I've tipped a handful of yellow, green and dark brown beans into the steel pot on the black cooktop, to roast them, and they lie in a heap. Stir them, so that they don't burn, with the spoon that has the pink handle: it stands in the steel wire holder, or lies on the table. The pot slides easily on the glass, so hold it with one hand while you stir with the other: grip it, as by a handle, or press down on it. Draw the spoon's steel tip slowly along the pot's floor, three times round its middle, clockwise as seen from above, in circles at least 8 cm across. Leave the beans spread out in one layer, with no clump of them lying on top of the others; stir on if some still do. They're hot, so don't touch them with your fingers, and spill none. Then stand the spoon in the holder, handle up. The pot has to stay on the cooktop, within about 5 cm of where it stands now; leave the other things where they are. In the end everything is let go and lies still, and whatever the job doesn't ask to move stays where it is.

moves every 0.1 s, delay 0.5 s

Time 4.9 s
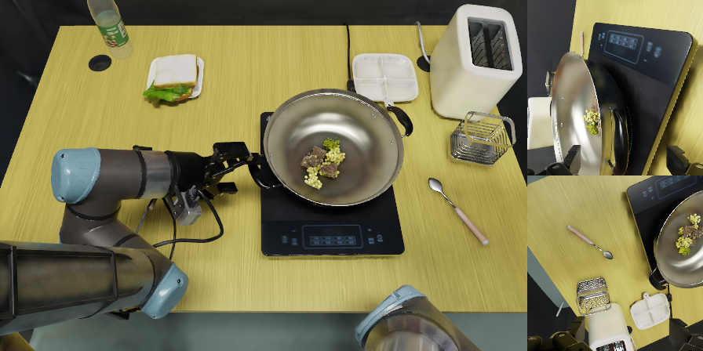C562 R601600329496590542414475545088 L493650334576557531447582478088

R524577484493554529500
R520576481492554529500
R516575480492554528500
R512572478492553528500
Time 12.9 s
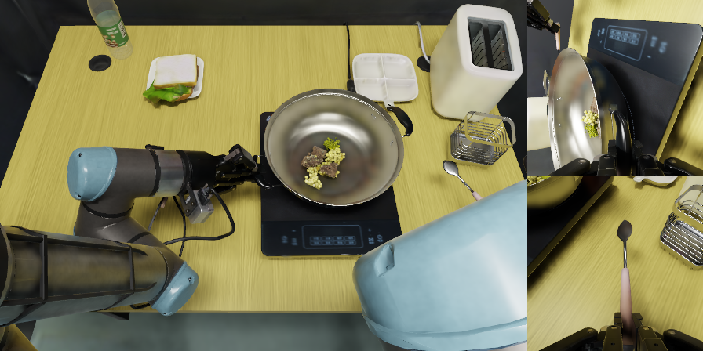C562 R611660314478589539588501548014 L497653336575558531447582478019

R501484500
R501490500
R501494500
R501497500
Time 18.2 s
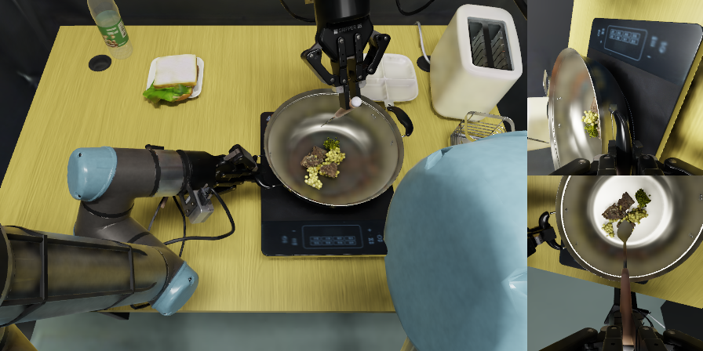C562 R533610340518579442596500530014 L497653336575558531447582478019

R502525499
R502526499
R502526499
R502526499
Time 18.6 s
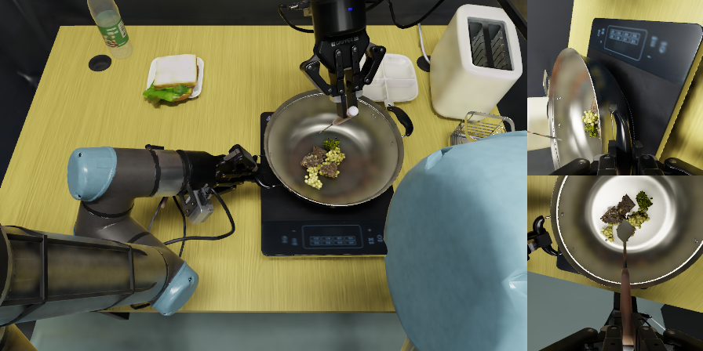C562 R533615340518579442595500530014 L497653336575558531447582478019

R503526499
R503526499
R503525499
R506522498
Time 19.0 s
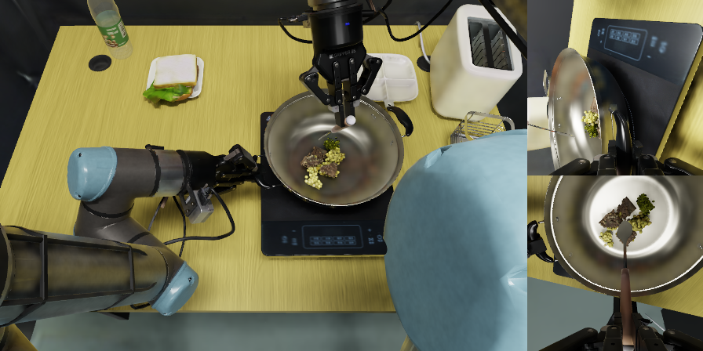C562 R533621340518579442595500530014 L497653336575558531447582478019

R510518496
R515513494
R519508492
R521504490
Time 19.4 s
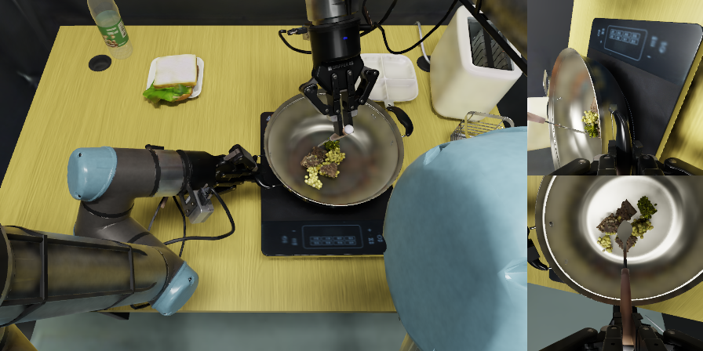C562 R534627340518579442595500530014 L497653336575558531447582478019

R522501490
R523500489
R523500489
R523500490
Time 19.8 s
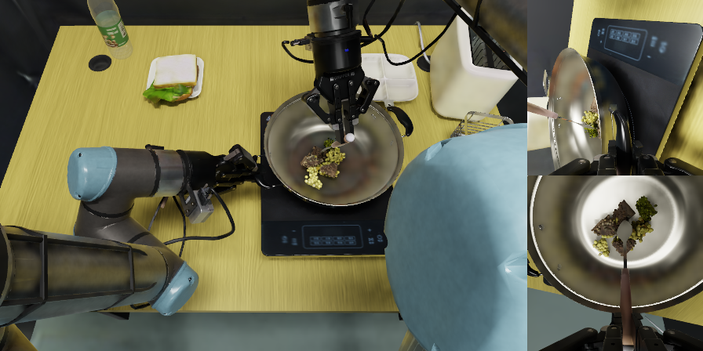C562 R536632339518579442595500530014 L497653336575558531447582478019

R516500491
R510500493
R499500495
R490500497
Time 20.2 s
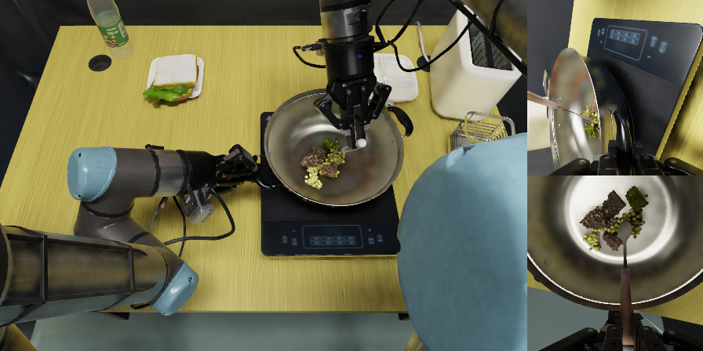C562 R541632336518579442595500530014 L497653336575558531447582478019

R483500499
R479500499
R482500495
R486500489
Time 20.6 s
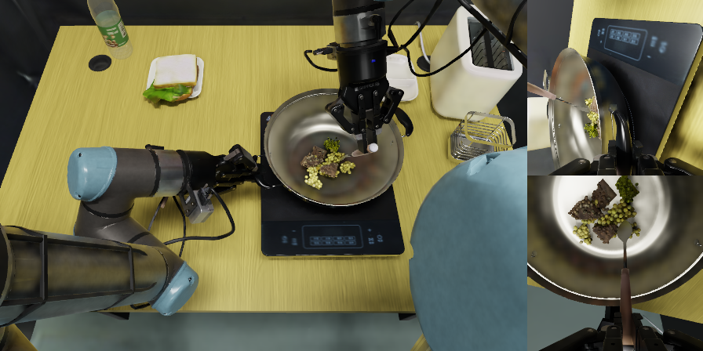C562 R545632334518579442595500530014 L497653336575558531447582478019

R491500484
R495500479
R497499477
R499499475
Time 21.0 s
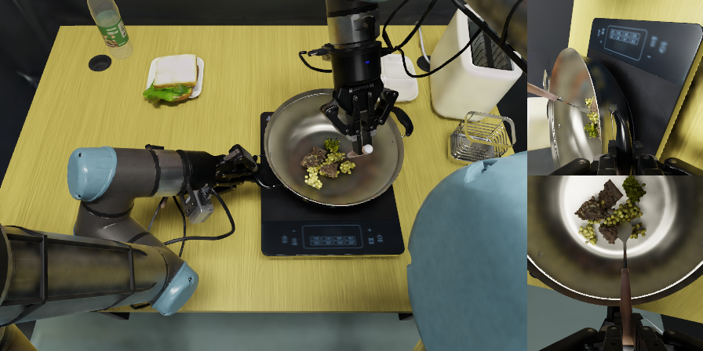C562 R541632334518579442595500530014 L497653336575558531447582478019

R500500475
R497500485
R493500494
R490500505
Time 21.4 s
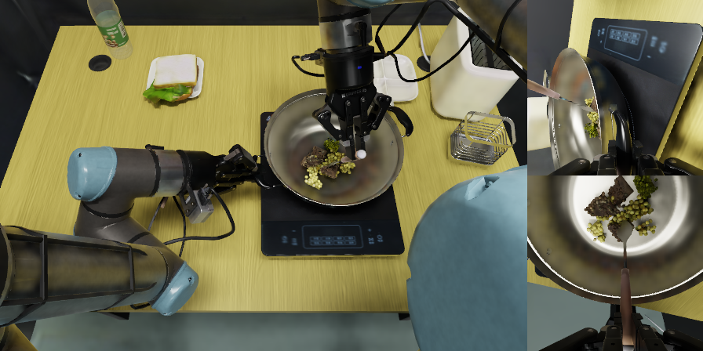C562 R539632331518579442595500530014 L497653336575558531447582478019

R488500512
R487500516
R485503517
R484505516
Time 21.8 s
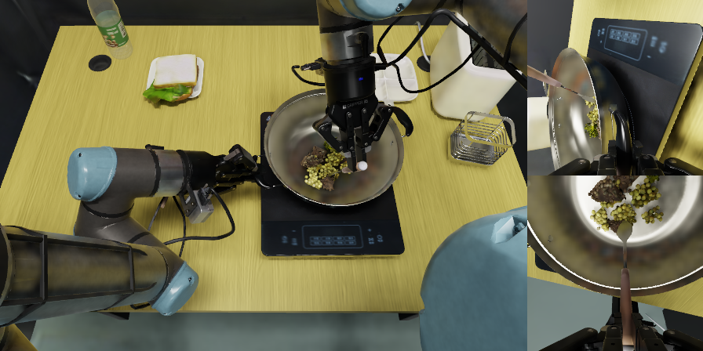C562 R538632326518579442595500530014 L497653336575558531447582478019

R482505514
R480504513
R479503512
R478502511
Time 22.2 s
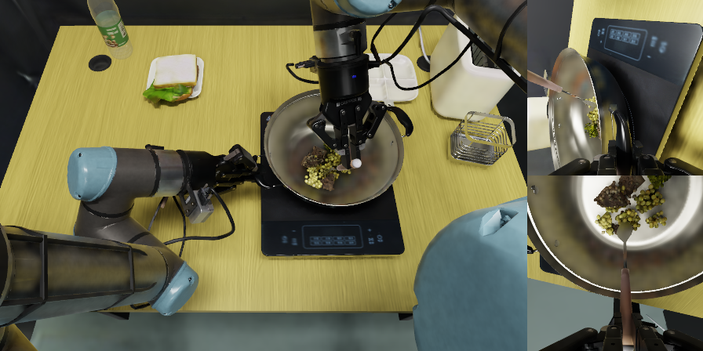C562 R536632328518579442595500530014 L497653336575558531447582478019

R478501511
R482501513
R485501515
R493502518
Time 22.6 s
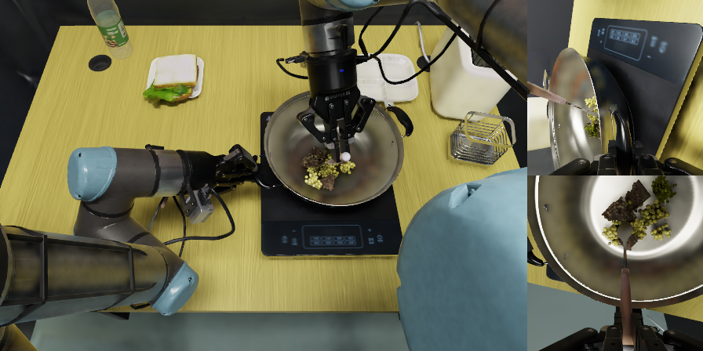C562 R531633332518579442595500530014 L497653336575558531447582478019

R499502520
R504502520
R507502519
R508502517
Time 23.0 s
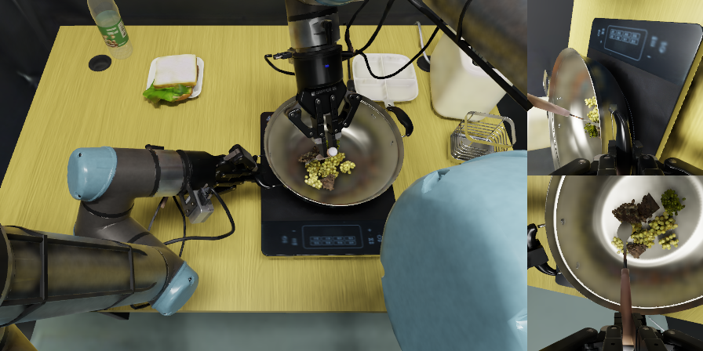C562 R527633334518579442595500530014 L497653336575558531447582478019

R509503514
R509503512
R510503511
R509503510
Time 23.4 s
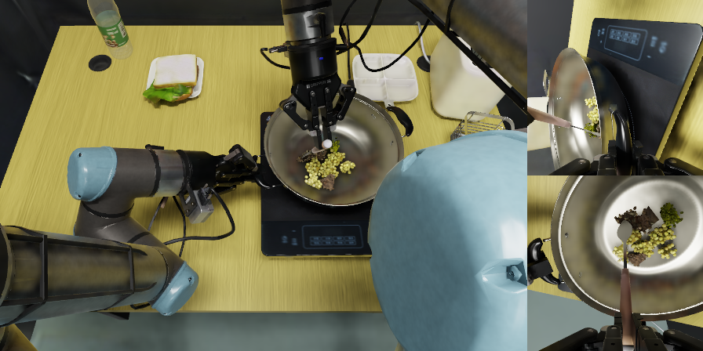C562 R526634339518579442595500530014 L497653336575558531447582478019

R509503509
R508503508
R507503506
R506503505
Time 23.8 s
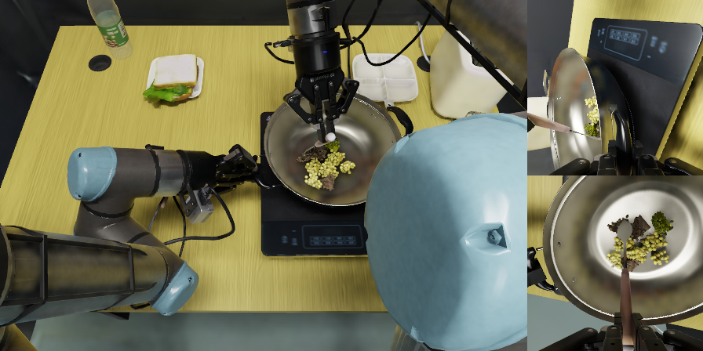C562 R528634342518579442595500530014 L497653336575558531447582478019

R506502504
R506502503
R506502503
R506502503
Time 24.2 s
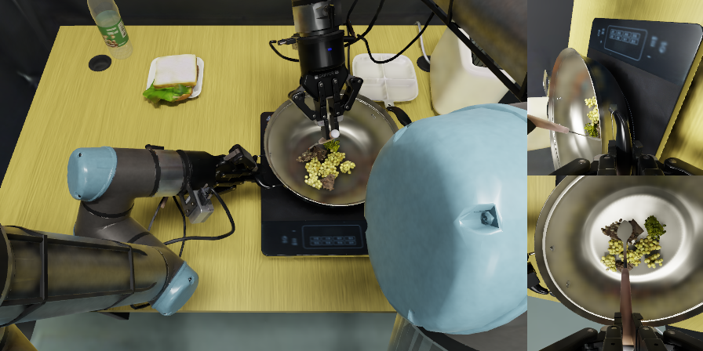C562 R530635344518579442595500530014 L497653336575558531447582478019

R506503503
R505503502
R505503502
R505503502
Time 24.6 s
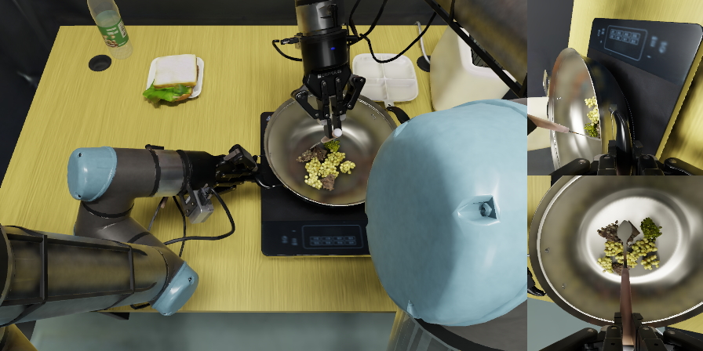C562 R531636345518579442595500530014 L497653336575558531447582478019

R505502502
R504502501
R504502501
R504502501
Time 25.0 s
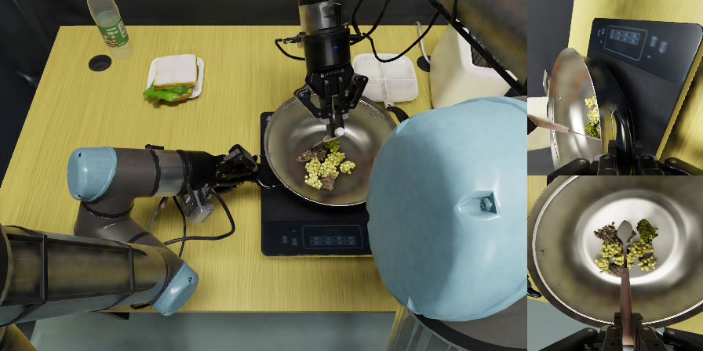C562 R533636346518579442595500530014 L497653336575558531447582478019

R504503501
R504503502
R504503502
R504502501
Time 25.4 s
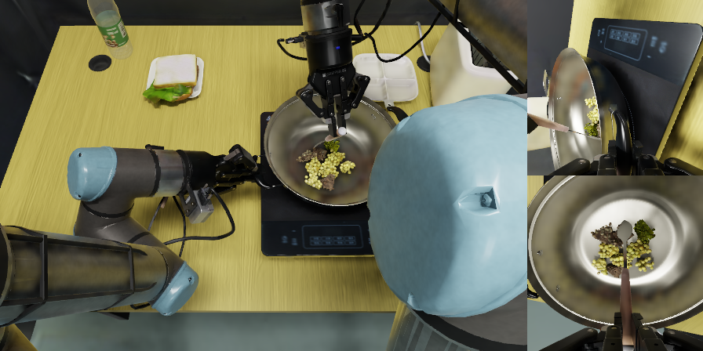C562 R533636346518579442595500530014 L497653336575558531447582478019

R503502501
R503502501
R502502500
R502502500
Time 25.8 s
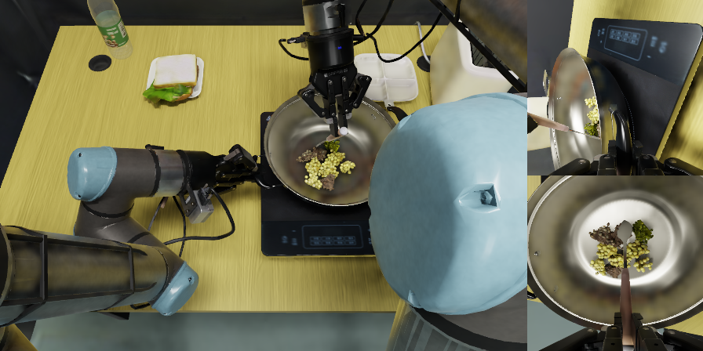C562 R534637347518579442595500530014 L497653336575558531447582478019

hold
hold
hold
hold
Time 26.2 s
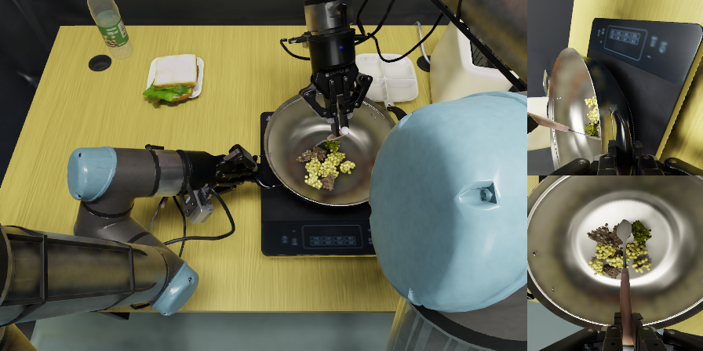C562 R535637347518579442595500530014 L497653336575558531447582478019

hold
R505500500
R511500500
R517500499
R521500499
R523499499
R524499499
R519498499
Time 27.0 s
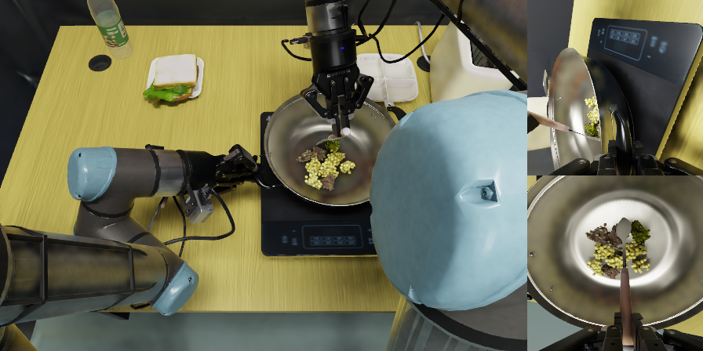C562 R536637347518579442595500530014 L497653336575558531447582478019

R517498495
R516498491
R517498488
R518498486
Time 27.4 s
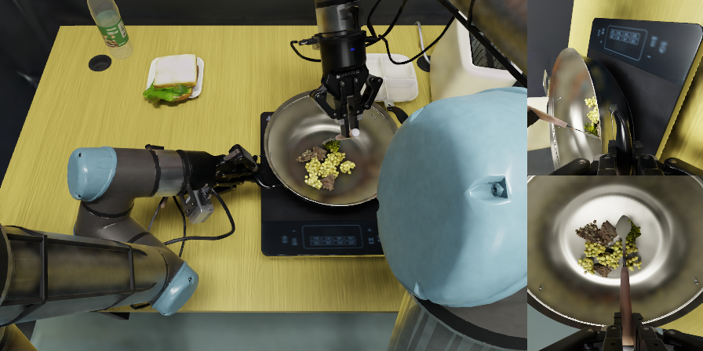C562 R541638347518579442596500530014 L497653336575558531447582478019

R518498485
R518499484
R515499482
R511499479
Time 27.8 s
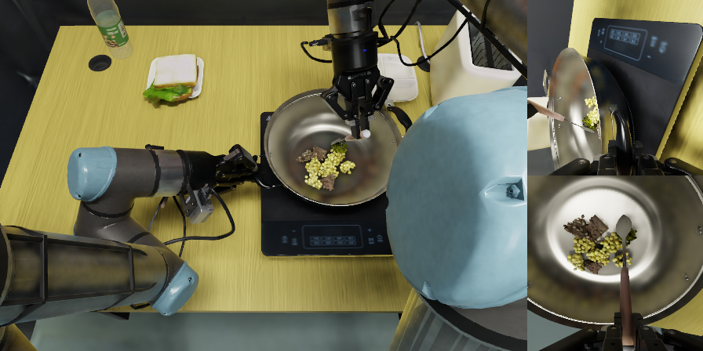C562 R545638346518579442596500530014 L497653336575558531447582478019

R508499478
R506498476
R505498476
R505498476
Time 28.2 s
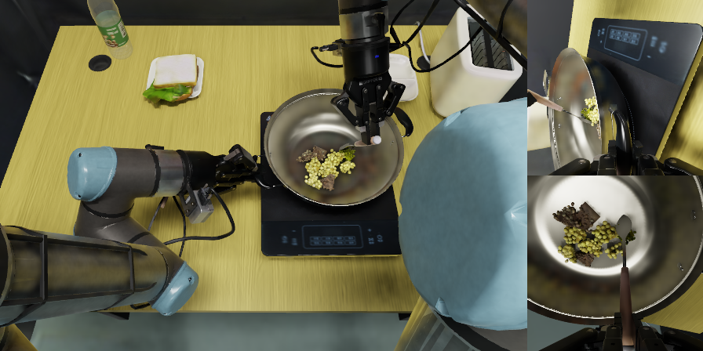C562 R549638342518579442596500530014 L497653336575558531447582478019

R500499476
R496499477
R492499477
R489499478
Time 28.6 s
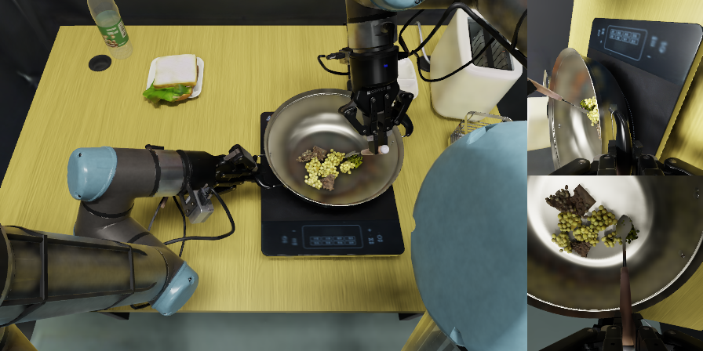C562 R551638337518579442596500530014 L497653336575558531447582478019

R488499478
R487499478
R484499481
R481499484
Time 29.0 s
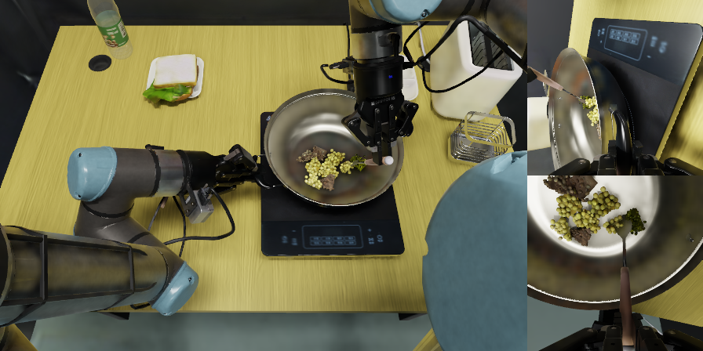C562 R552638331518579442595500530014 L497653336575558531447582478019

R479498487
R477498489
R477498490
R476499491
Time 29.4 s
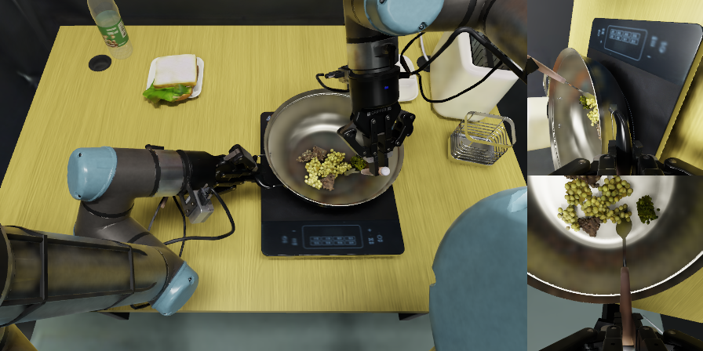C562 R549638326518579442595500530014 L497653336575558531447582478019

R476499495
R476499499
R476499503
R476499506
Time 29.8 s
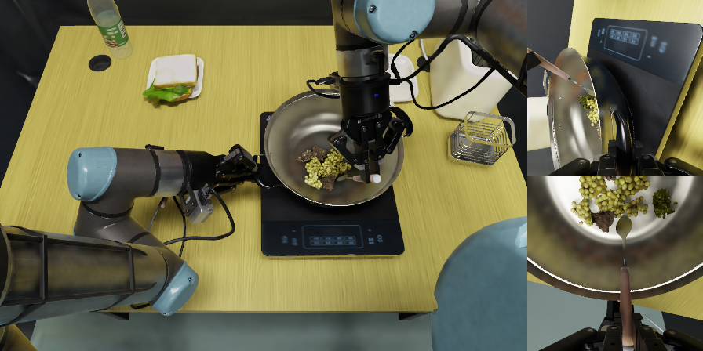C562 R544638323518579442595500530014 L497653336575558531447582478019

R476499508
R476499508
R479499512
R481499515
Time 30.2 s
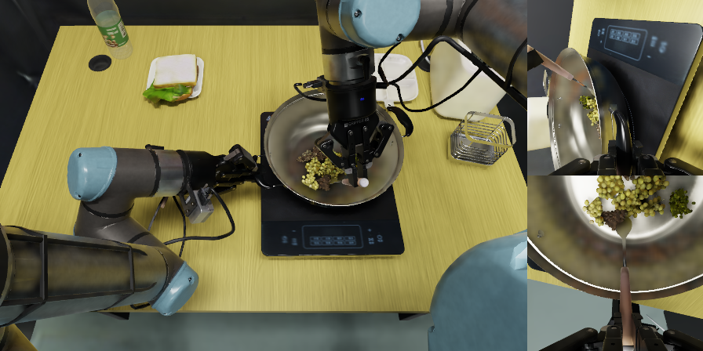C562 R539638322518579442595500530014 L497653336575558531447582478019

R483499518
R485499520
R486499520
R486499520
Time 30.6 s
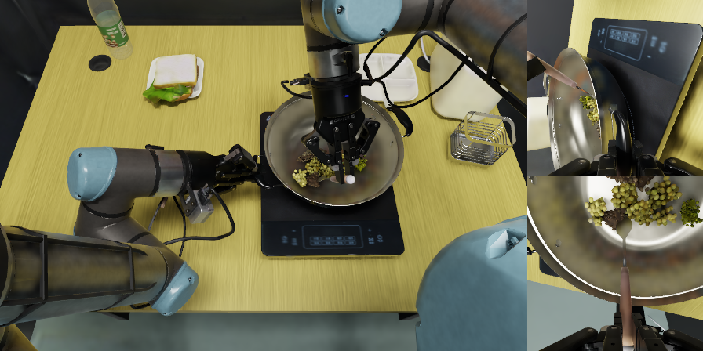C562 R533638324518579442595500530014 L497653336575558531447582478019

R491499521
R495499522
R498499523
R501499524
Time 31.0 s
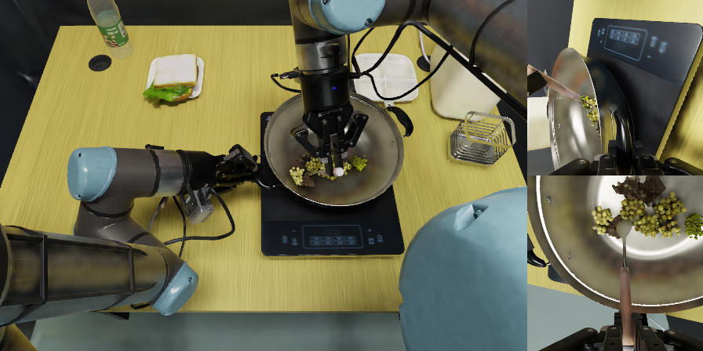C562 R529638328518579442595500530014 L497653336575558531447582478019

R503499525
R504499524
R507499522
R511499520
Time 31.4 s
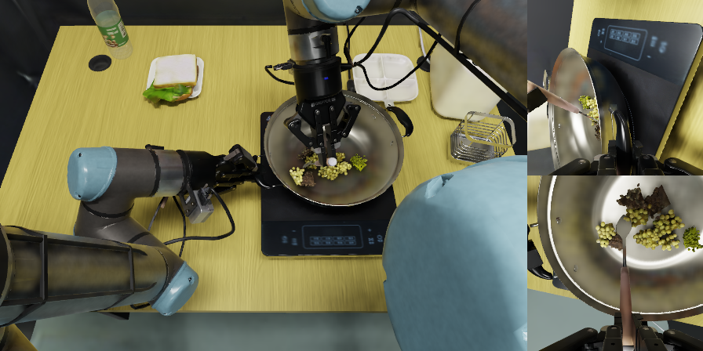C562 R528638332518579442595500530014 L497653336575558531447582478019

R514499519
R517499517
R518499517
R518499516
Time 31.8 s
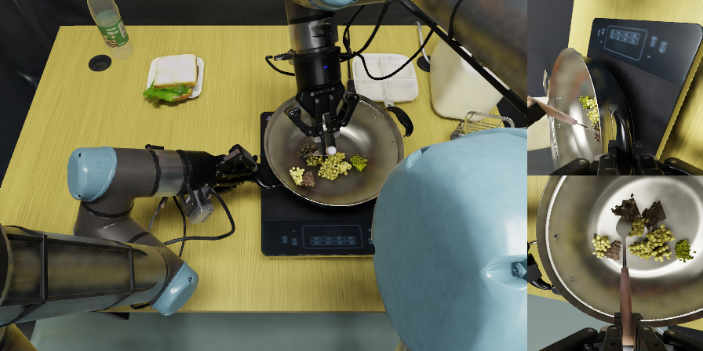C562 R528638339518579442596500530014 L497653336575558531447582478019

R520499512
R521499508
R523499505
R524499502
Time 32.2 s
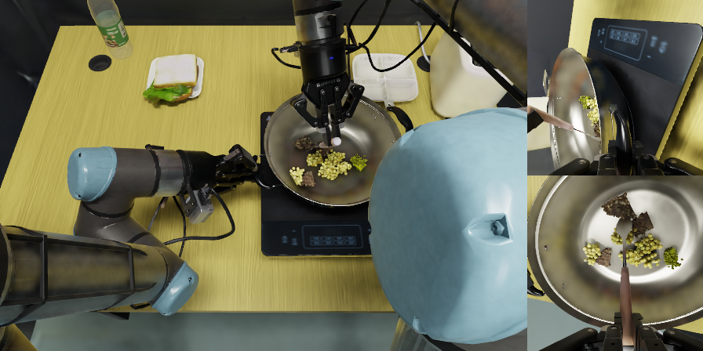C562 R532638343518579442596500530014 L497653336575558531447582478019

R524499501
R524498500
R523498496
R522498492
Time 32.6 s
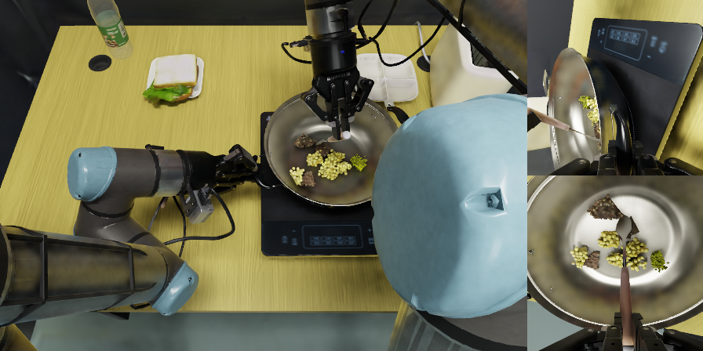C562 R536638346518579442596500530014 L497653336575558531447582478019

R520498488
R520499486
R519499485
R519499484
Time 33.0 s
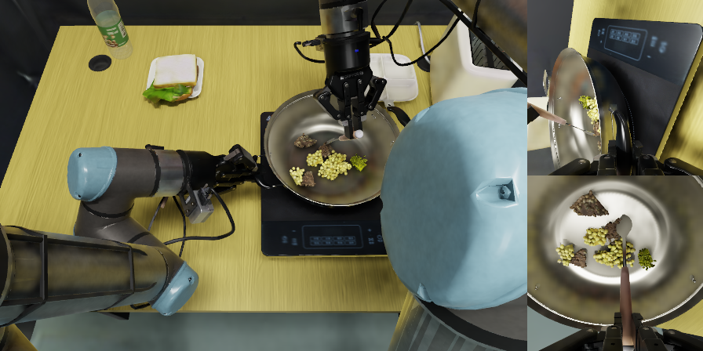C562 R542638346518579442596500530014 L497653336575558531447582478019

R515499482
R511498480
R508498478
R506498476
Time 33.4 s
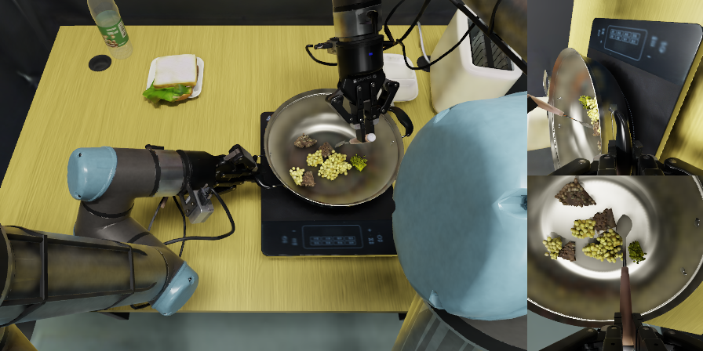C562 R547638344518579442596500530014 L497653336575558531447582478019

R505498476
R504499475
R500499476
R496499477
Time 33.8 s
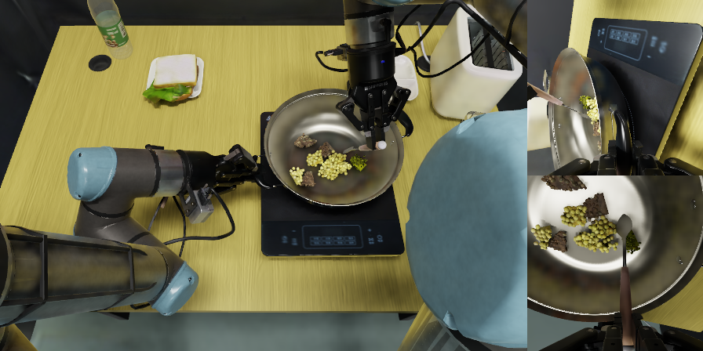C562 R551638339518579442596500530014 L497653336575558531447582478019

R492499477
R489499478
R488499478
R487499478
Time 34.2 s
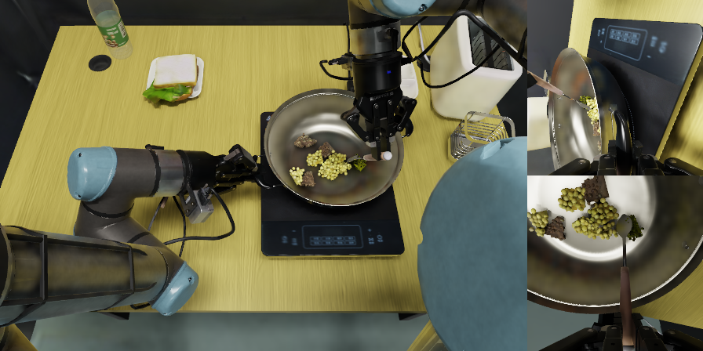C562 R552638333518579442596500530014 L497653336575558531447582478019

R485498482
R482498485
R479499487
R477499489
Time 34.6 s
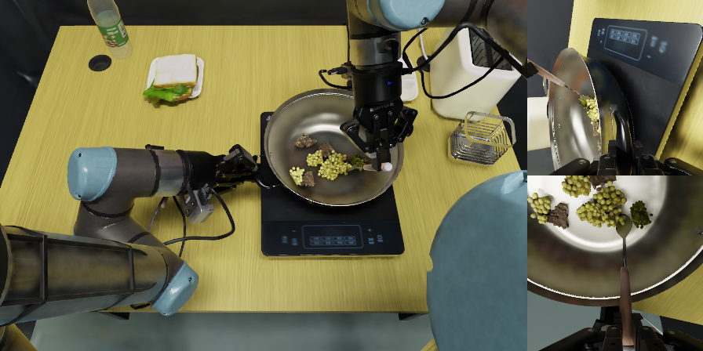C562 R550638328518579442595500530014 L497653336575558531447582478019

R476499490
R476499490
R476499495
R476499499
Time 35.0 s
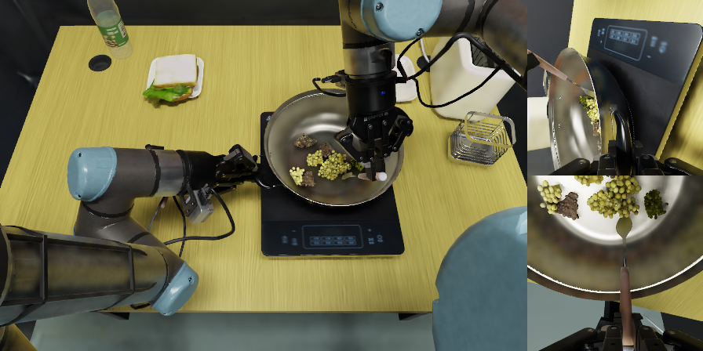C562 R547638324518579442595500530014 L497653336575558531447582478019

R476498503
R476499506
R476499507
R476499508
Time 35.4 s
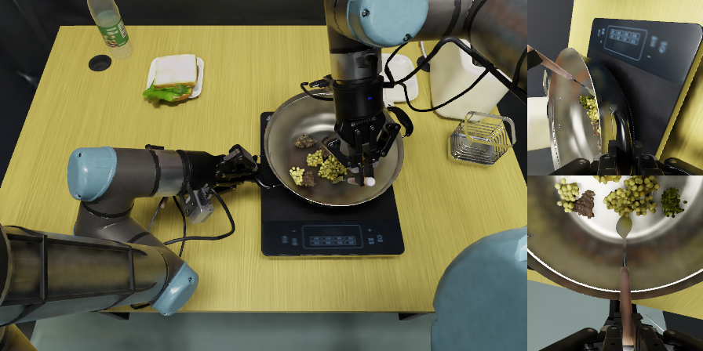C562 R541638322518579442595500530014 L497653336575558531447582478019

R479499511
R481499515
R483499518
R485499520
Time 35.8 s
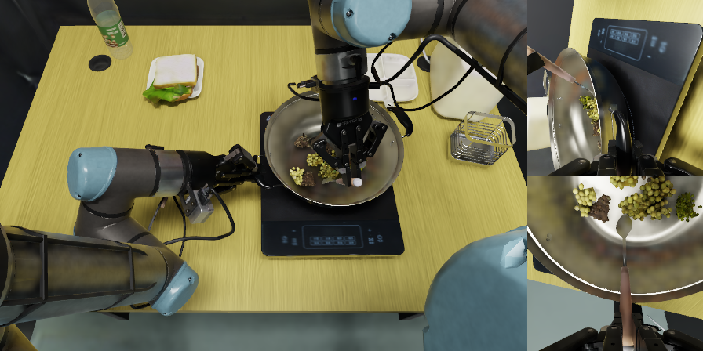C562 R536638322518579442595500530014 L497653336575558531447582478019

R486499521
R487499520
R491499521
R495499522
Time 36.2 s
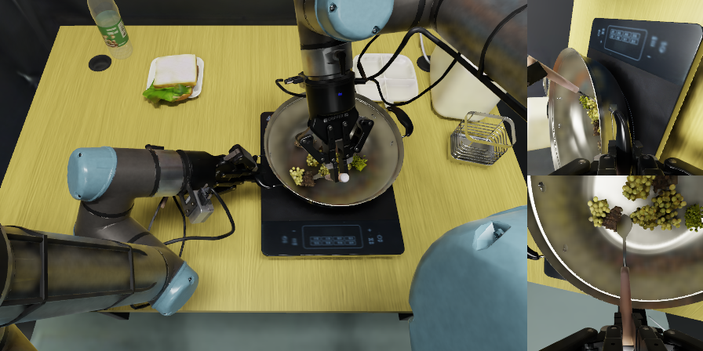C562 R531638325518579442595500530014 L497653336575558531447582478019

R498499523
R501499524
R502499525
R503499524
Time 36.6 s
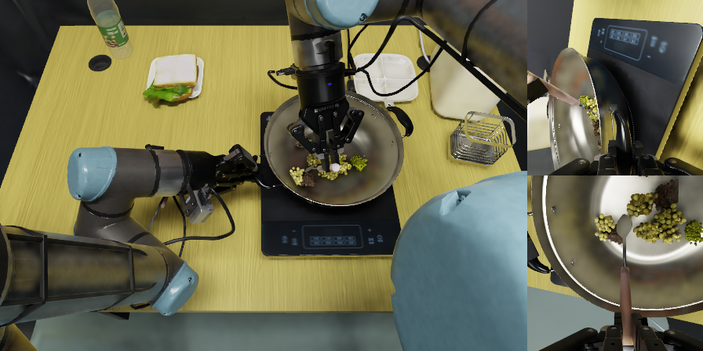C562 R528638330518579442595500530014 L497653336575558531447582478019

R507499522
R511499520
R515499518
R517499517
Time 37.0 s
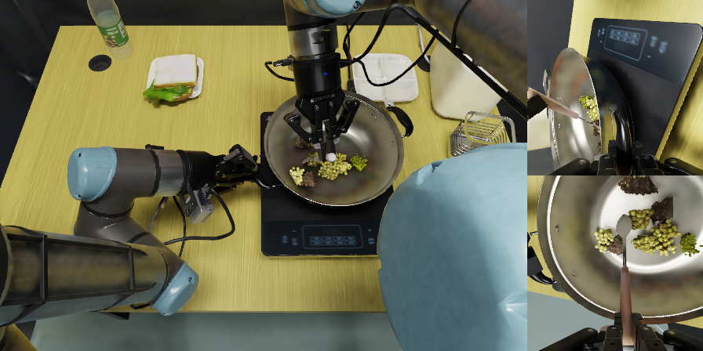C562 R528638335518579442596500530014 L497653336575558531447582478019

R518499517
R518499516
R520499512
R521499508
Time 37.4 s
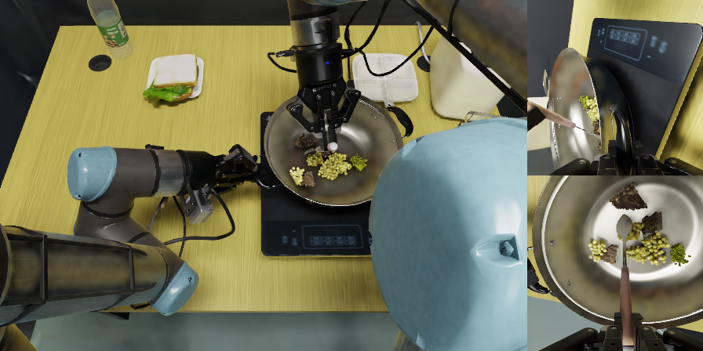C562 R530638341518579442596500530014 L497653336575558531447582478019

R523499505
R524499503
R524499501
R524498500
